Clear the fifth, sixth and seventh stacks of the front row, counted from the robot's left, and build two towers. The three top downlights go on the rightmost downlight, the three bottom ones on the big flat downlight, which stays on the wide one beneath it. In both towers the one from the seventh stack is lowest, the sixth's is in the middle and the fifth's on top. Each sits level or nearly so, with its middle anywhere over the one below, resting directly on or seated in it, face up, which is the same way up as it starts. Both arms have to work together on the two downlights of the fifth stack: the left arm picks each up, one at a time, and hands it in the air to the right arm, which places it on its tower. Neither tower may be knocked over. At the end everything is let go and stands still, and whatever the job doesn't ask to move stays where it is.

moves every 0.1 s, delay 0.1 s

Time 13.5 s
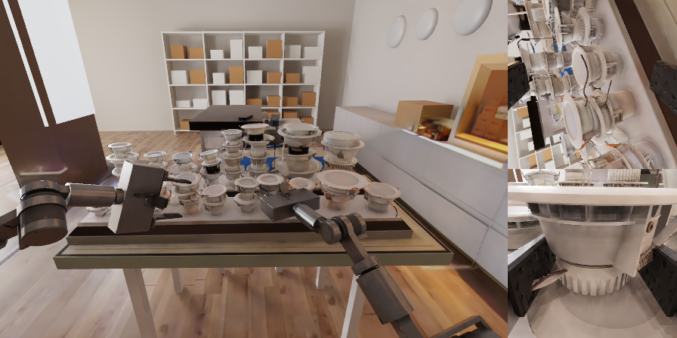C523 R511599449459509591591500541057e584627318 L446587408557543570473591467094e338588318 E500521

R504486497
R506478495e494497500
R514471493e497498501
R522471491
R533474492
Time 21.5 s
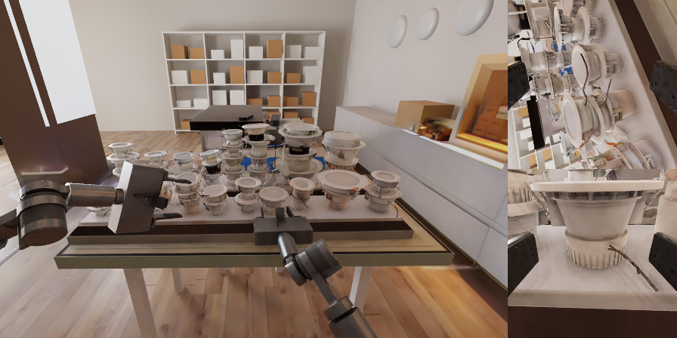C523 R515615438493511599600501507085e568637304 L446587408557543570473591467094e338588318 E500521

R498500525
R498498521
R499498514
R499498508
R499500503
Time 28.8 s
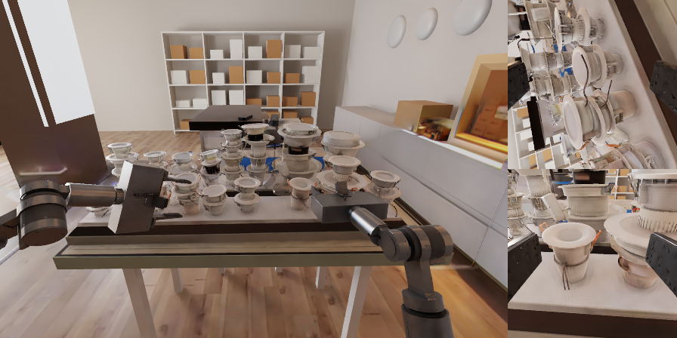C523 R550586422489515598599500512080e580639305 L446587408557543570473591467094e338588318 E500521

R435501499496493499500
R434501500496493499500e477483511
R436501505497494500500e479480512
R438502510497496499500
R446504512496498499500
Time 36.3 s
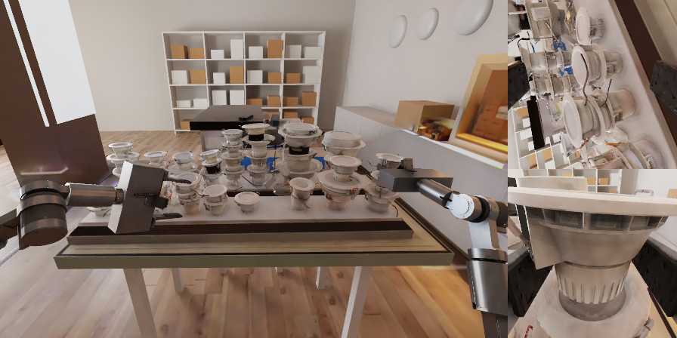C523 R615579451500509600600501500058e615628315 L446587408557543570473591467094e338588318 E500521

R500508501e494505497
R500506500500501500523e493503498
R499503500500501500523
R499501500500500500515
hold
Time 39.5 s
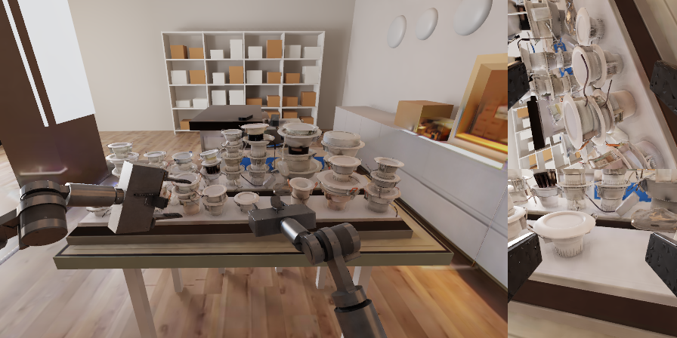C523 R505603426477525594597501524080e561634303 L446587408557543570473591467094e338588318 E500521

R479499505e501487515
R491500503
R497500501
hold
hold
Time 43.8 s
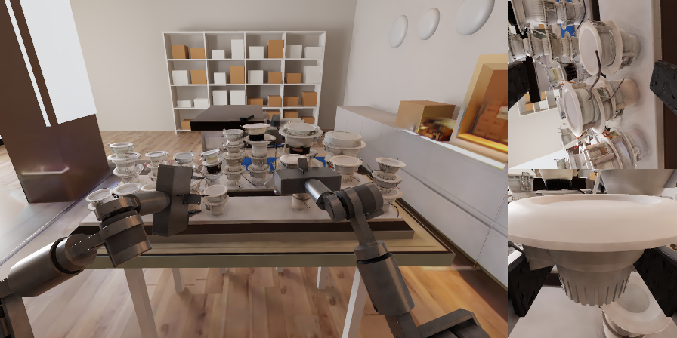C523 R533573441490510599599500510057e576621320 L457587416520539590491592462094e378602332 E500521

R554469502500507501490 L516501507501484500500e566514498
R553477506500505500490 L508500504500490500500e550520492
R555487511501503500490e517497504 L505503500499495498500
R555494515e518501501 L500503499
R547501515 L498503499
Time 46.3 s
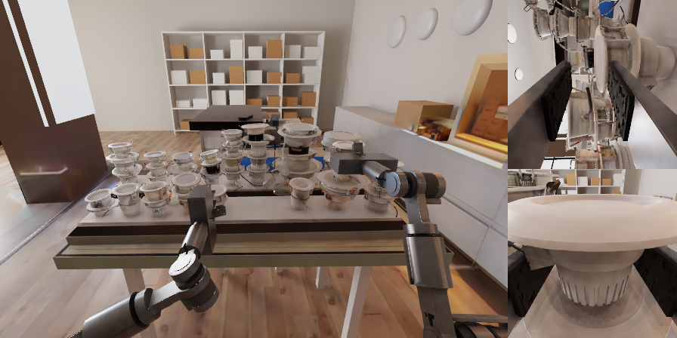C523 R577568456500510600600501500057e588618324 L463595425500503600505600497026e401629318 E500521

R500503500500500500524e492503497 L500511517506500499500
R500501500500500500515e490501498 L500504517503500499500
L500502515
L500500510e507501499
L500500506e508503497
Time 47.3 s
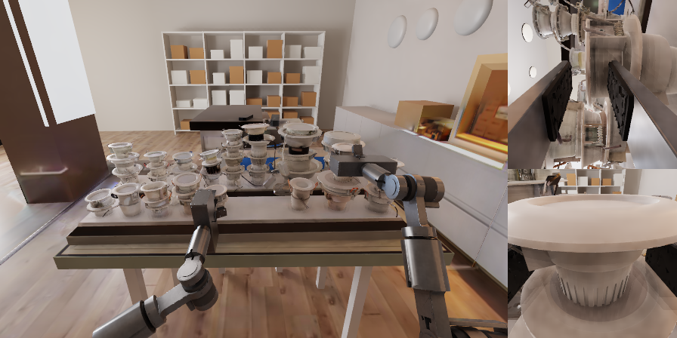C523 R577569456500510600600500500080e586619323 L462599435500496600506600504026e404634314 E500521

R500499491 L500498501500500500474
R499499481 L500499501500500500493
R499498473500499500500
R497495463499497500500
R496494457498496500500
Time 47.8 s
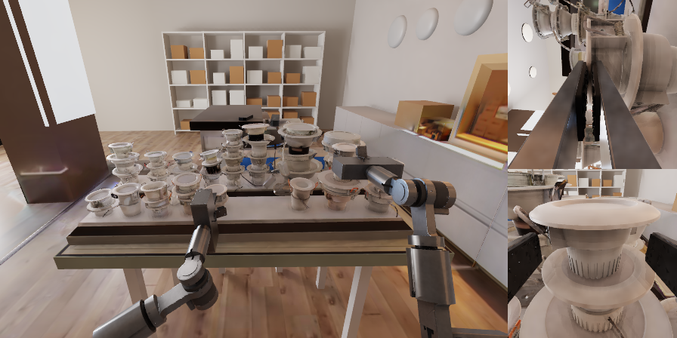C523 R577568446499510600600500501080e586623320 L462599435500496600506600504003e404634314 E500521

R493494456497493500500e497508493 L500498500
R491496456496490500500e500505496 L500496500
R488502464497485500514 L503492496
R484507469498481500514 L506488491
R482512476498477500500 L513487483500501500498
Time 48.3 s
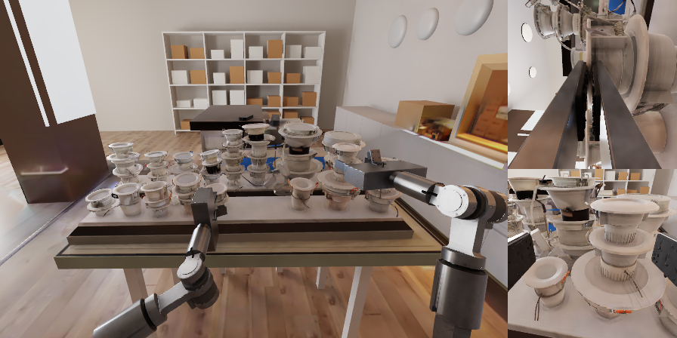C523 R571566424479514597598500522092e589627318 L463597434500496600506600504003e405634314 E500521

R480516479498473499500 L519487477500502500498
R480513480498473499500 L524491472500508500498
R479509479499473500500 L528495468500514500498e494515486
R477506476499473500500 L532498465500520500498e482517485
R476502475499473500500 L534501464500524500498
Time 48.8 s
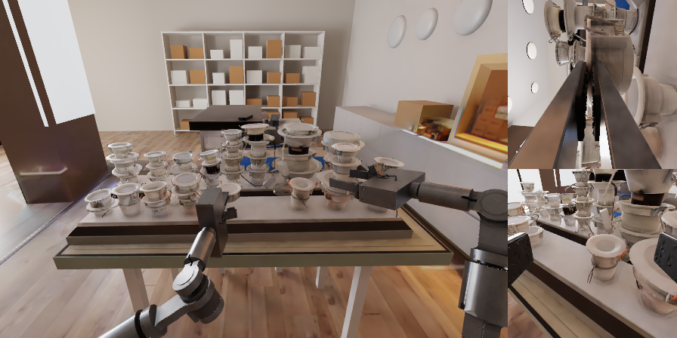C523 R559573411435518574575500566093e602627317 L476591419516495599506600504003e405637311 E500521

R476499475499473500500 L539499467499527500498
R475499475499472500500 L542495470499528500498e469493506
R478498478500476500500 L547488473500528500498e477485513
R481499481499479500500 L551485476500528500498
R487499487500486500500 L547484480500525500498
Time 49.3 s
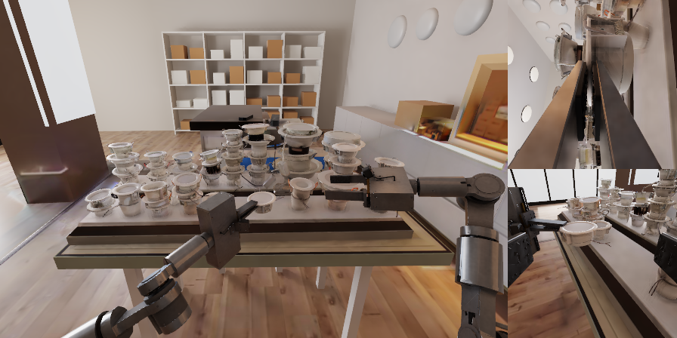C523 R547573399408519535536500593093e605618324 L500587402563496578508600499003e390634313 E500521

R492498491500491500500 L541485483500522500498
R496499496500496500500 L528489489500514500498e497477516
L516492494500508500498e502489508
L507497497499504500498
L502497499
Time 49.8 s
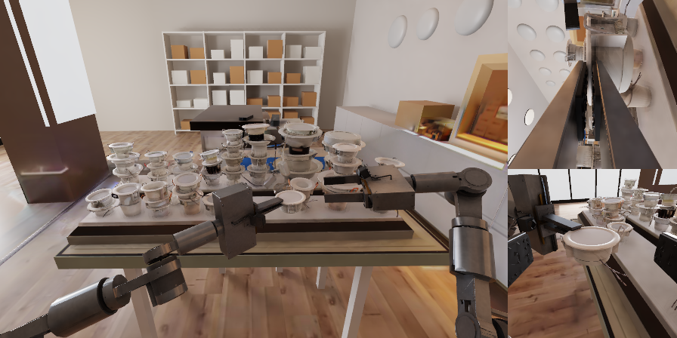C523 R544573396405519524525500597093e605614326 L515582396582496557507600497003e384621324 E500521

hold
hold
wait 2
R496503501500499501500
R493506501500500502500
R486512502501500504500
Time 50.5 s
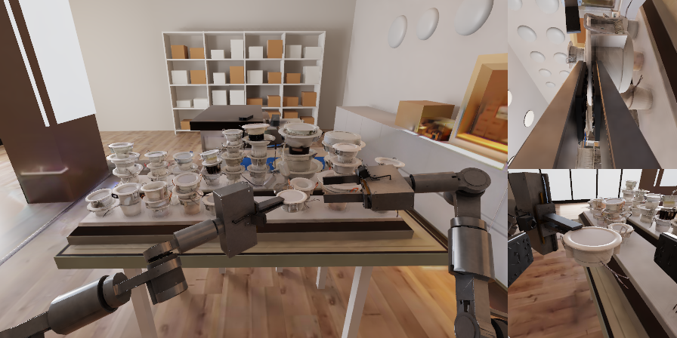C523 R543573396405518524524500597093e603615326 L516582396583496556507600497003e384620324 E500521

R480517504501500506500
R474516505501500506500
R471514505501500505500
R471509506
R472504506
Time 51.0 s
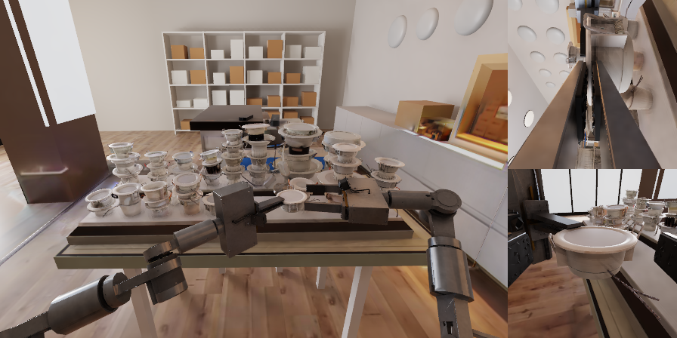C523 R531580398403509524524500597093e595623321 L516582396583496556507600497003e384620324 E500521

R476501505
R481500504
R488500503
R493500502
R497500501500500500460
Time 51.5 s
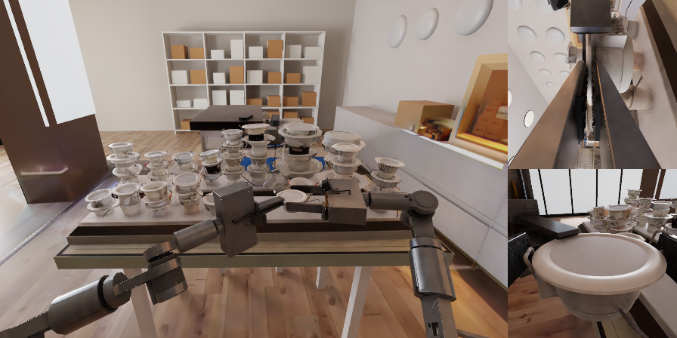C523 R521581400403508524524500597093e589622321 L516582396583496556507600497003e384620324 E500521

R499500500500500500460
R500500500500500500460
R500500500500500500460
R500500500500500500460
hold
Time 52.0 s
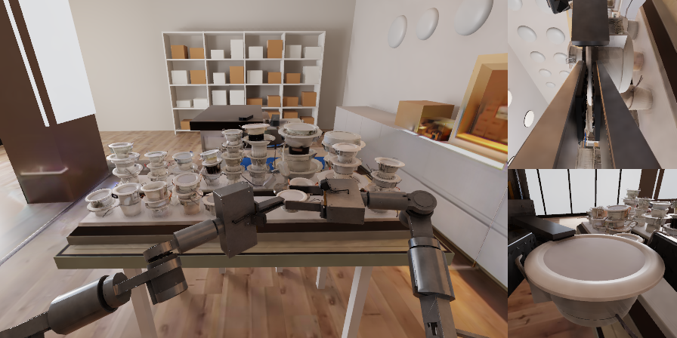C523 R521581401403508525525500597084e589622321 L516582396583496556507600497003e384620324 E500521

hold
hold
hold
L500500500500500500524
L500500500500500500524
L500500500500500500510
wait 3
R504499499 L497500498
R507498499 L494500496
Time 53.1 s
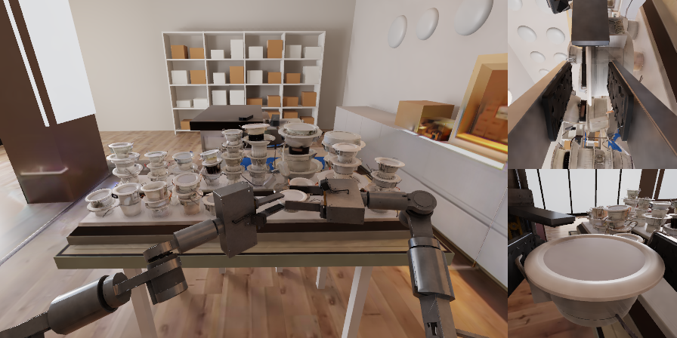C523 R521581401403508525525500597084e589622321 L516581396583496556507600497026e384620324 E500521

R517494501500503500490 L487501494500499501500
R527492502500506500490 L479502494500497502500e491511490
R540487508500512500490 L470505500498491505540e496513490
R548484513500517500490 L464508505495486507540
R554481517500521500490 L459508514494480510540
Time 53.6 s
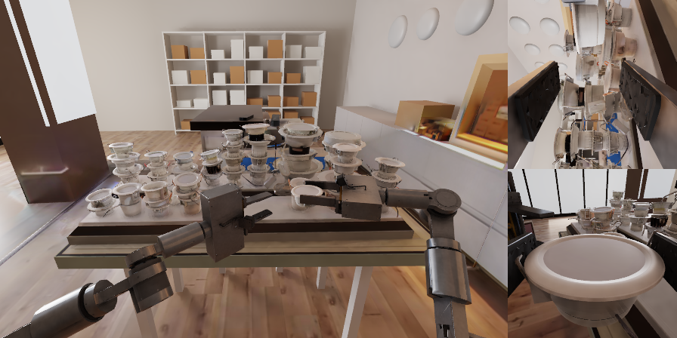C523 R534576402407509536536501593084e594624320 L505583394577502564501600495055e382623321 E500521

R557480520500523500490 L456510522493476512528
R558480521501524500490 L456511526492474509514e538506502
R559480521501524500490 L456512527491473507500e548510498
R559480521500524499490 L457517528490473504500
R559479521500525499490 L456516531491472503500
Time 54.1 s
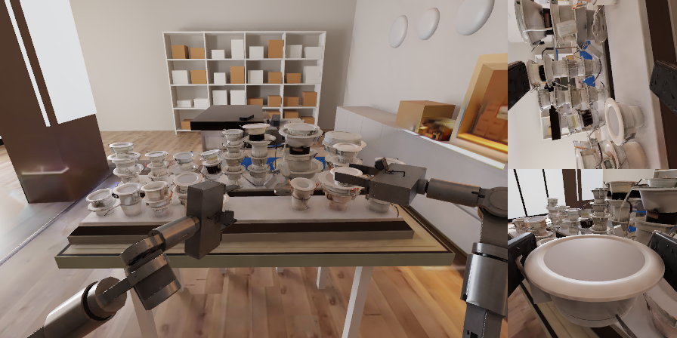C523 R564567413431509572572501569084e603625319 L481590407538524589490597478093e394624322 E500521

R558481521500524500490 L462515528492475502500e537495502
R558483522500524500490e516494503 L467511524493478501500e533493502
R557489524500523500490e513495502 L478508516495486500500
R559492525501523499490 L486503510497491500500
R552496529500521501490 L494501504498496500500
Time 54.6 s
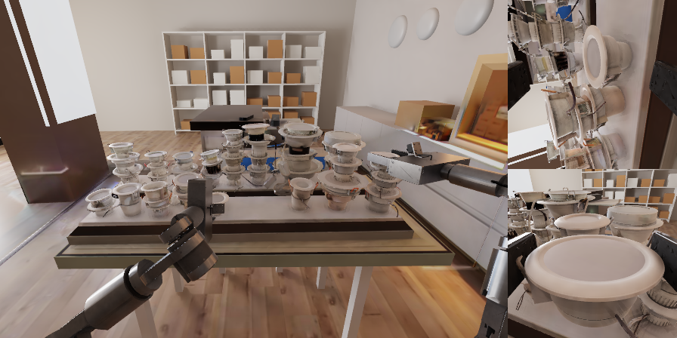C523 R596559426469509595595501531084e609622320 L463597420502536593499593464093e409621324 E500521

R544498533499519502490
R532500533499515503490
R520500532499511504490
R510501522499507503490
R505501514499504502490
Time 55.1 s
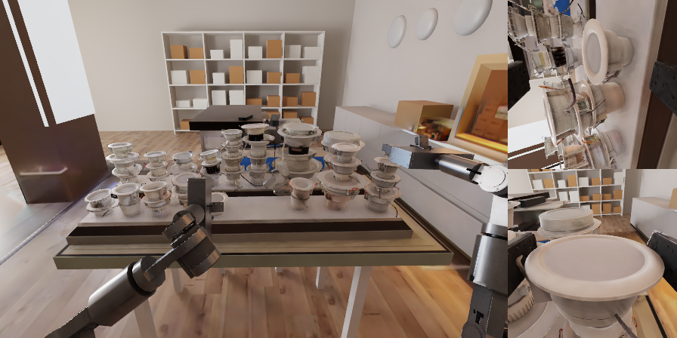C523 R614559442497511599600506502084e607618324 L462597420500538593500593462093e410620325 E500521

R502500507
R500499502
hold
hold
R500501503 L500501501502500500460
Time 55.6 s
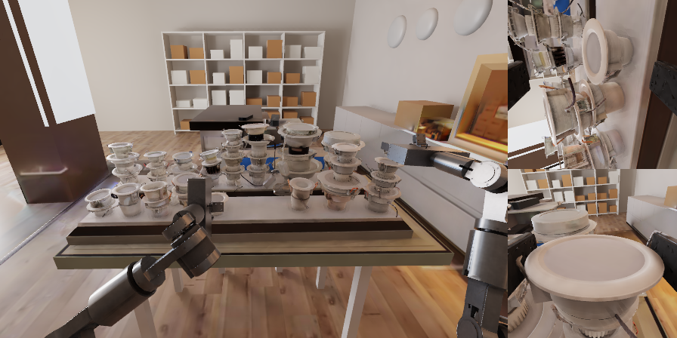C523 R615558445500511599600507500084e605616325 L462597420500538593500593462093e409620324 E500521

R500502506 L500503502504500500460
R501505511 L499507504508500500460
R501508514 L499510505511500500468
R500510513 L499514506513500501483
R500511510 L499514507515499500494e492532474
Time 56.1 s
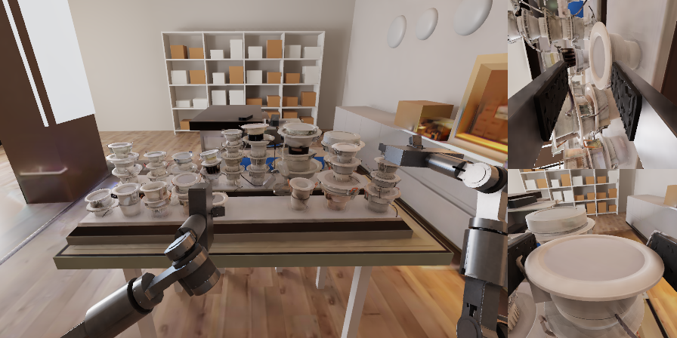C523 R616561450500511599600507499084e605616325 L463598422501524597501597476030e406626320 E500521

R500511505 L499514508515500500500e496531472
R500509502 L499514509513500501500
R500506501500500500514 L499512513509500501500
R500503500500500500510 L499508516506500500500e503507493
R500501500500500500506 L499504516e508503496
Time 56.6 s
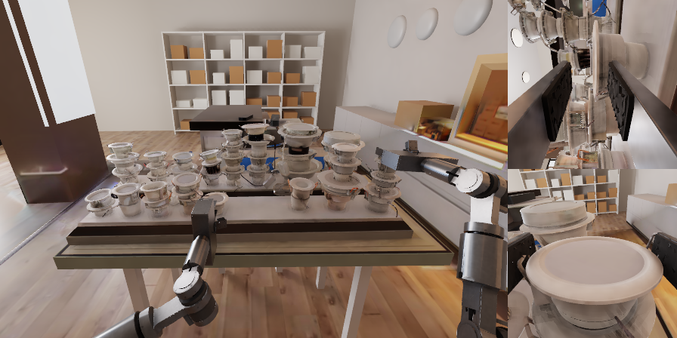C523 R616566452500511599600507499091e605617324 L462605428500501600500600499026e402637311 E500521

L501503515
L501500510
L500499506
L500500502
hold
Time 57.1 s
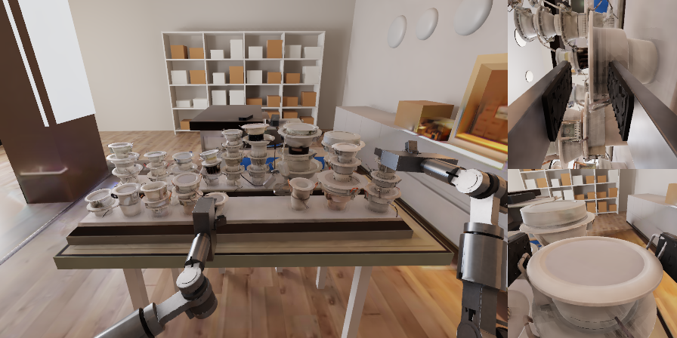C523 R616566452500511599600507499094e605618324 L462606434500500600500600500026e403637311 E500521

hold
hold
R499499495 L500501502500500500474
R500498491 L500501503500500500474
R500495480 L500501501500500500493
R498493470499499499500
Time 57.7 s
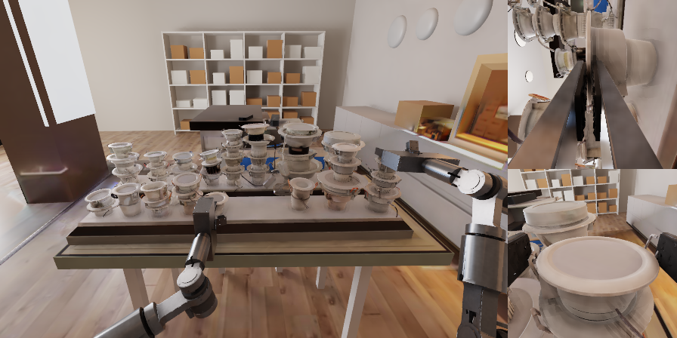C523 R615565449500511599600507500094e605619323 L462607434500500600500600500003e403636312 E500521

R495493460499496497500
R493494454499493497500
R482500456498488497494 L501499499
R471505460498484496494 L503498498
R458512467498478497500 L508497492
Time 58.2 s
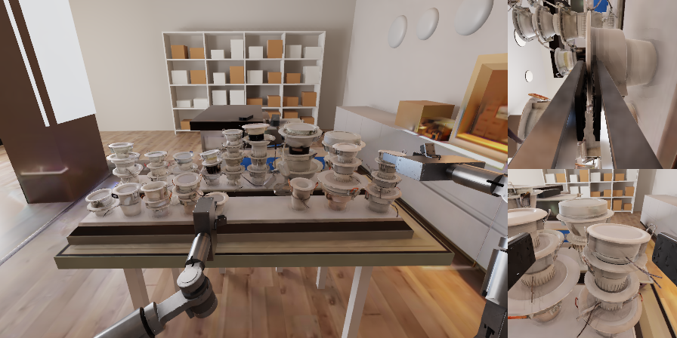C523 R608562427485513598599502514090e610623320 L462607434500500600500600500003e404637311 E500521

R448517475498473499500 L512496487
R443515476498471500500 L520491478500505501497
R441514476498470499500 L526486471500509501497
R441509475499470499500 L531478464500516500497e493510490
R442505473499470500500 L534473460500522499497e485508492
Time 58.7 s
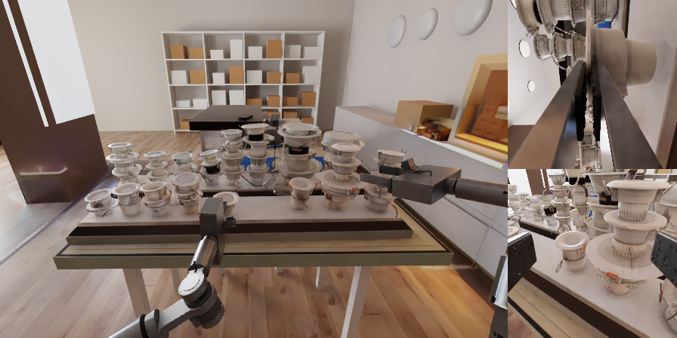C523 R580570413440517578579500561088e612624318 L474600423511500599499600500003e405637310 E500521

R442501471499470500500 L540471459500527499497
R443498470500470500500 L544470461500529500497
R449498474500473500500 L549471466500531500497e471477521
R455498477499476500500 L555474469500532500497e475470525
R469498484500483500500e493486510 L551478475500528499497
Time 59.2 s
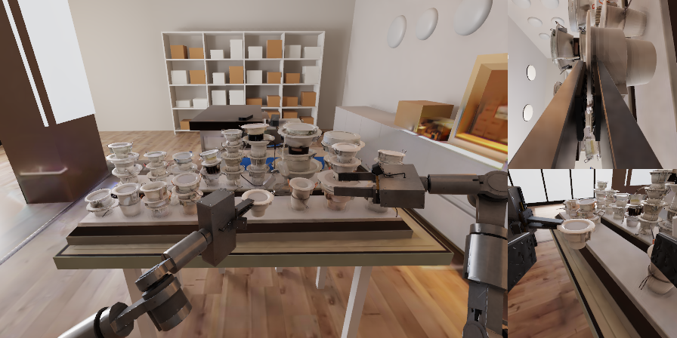C523 R551571399409518536537500593088e607617324 L498586403559501580500600499003e392633315 E500521

R482499491500491500500e498492505 L545483481500524500497
R492501495500496499500 L531488487500517501497
R499499499 L519492492500510500497e499485510
L508496497501505500497e504499501
L502499499
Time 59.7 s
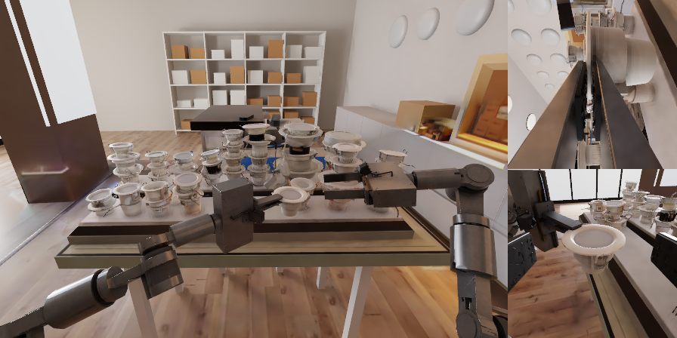C523 R544570395405519524524500597088e605613327 L515580395582501557499600500003e384617326 E500521

hold
hold
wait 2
R497504500500500501500
R494509501500500502500
R489518503500500504500
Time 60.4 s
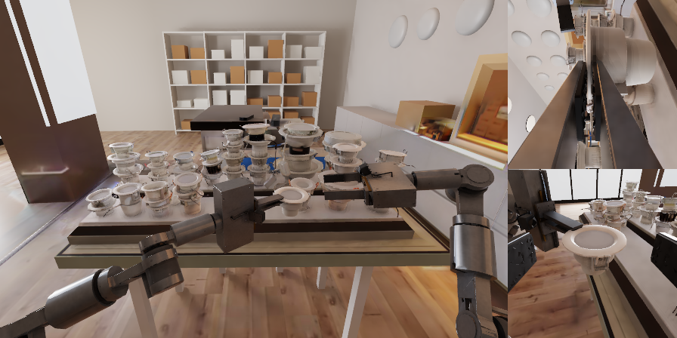C523 R543571395405518524524499597088e604615326 L515580395583501556499600500003e385618325 E500521

R483526505501500505500
R478527506501500505500
R473526507500500505500
R471517507500500504500
R470509507
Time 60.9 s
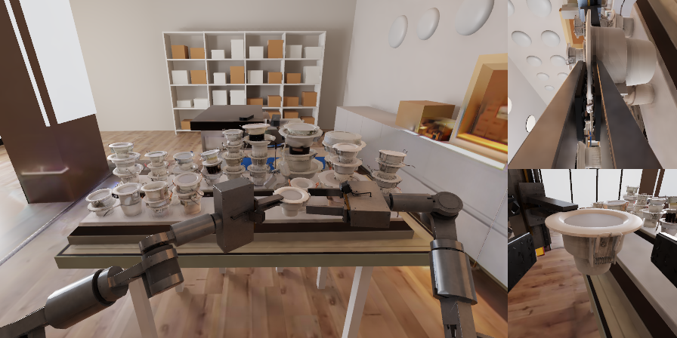C523 R532583398403509524524500597088e597624320 L515580395583501556499600500003e385618325 E500521

R473504506
R478501505
R486500504
R492500502
R497500501500500500460
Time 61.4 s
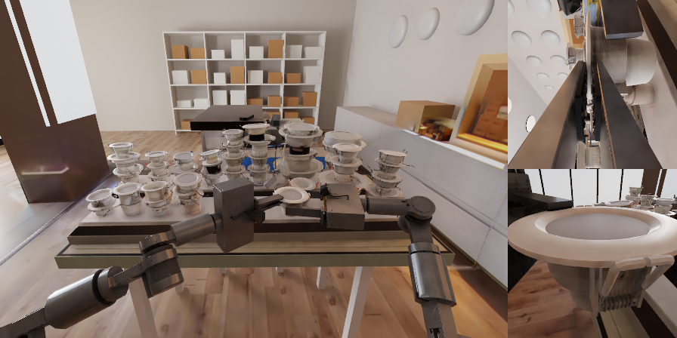C523 R521585400403508524524500597088e590624319 L515580395583501556499600500003e385618325 E500521

R499500500500500500460
R500500500500500500460
R500500500500500500460
R500500500500500500460
R500499500500500500460
